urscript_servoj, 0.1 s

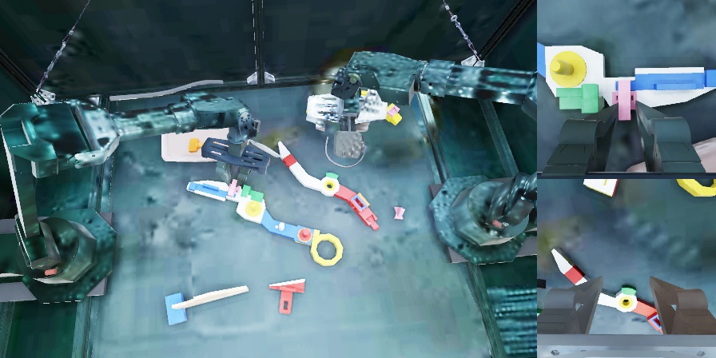R joints -33 6 14 -1 69 -114, 209 -156 121, 2 -1 -100, -15 -99 1, 55. L joints 28 30 0 -13 75 -37, 136 89 33, -32 14 -94, 38 92 1, 19. Camera -168 27 795, 37 -3 -93, -9 -100 -1
servoj([-0.5843, 0.1101, 0.2411, -0.0178, 1.2047, -1.9857]) # right
rq_move(3) # right
servoj([0.4820, 0.5262, 0.0078, -0.2346, 1.3168, -0.6388]) # left
rq_move(166) # left

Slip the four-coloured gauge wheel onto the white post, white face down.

servoj([-0.6711, 0.1679, 0.1670, -0.0042, 1.2197, -1.9832]) # right
rq_move(1) # right
servoj([0.4843, 0.4977, 0.0137, -0.2387, 1.3123, -0.6418]) # left
rq_move(169) # left
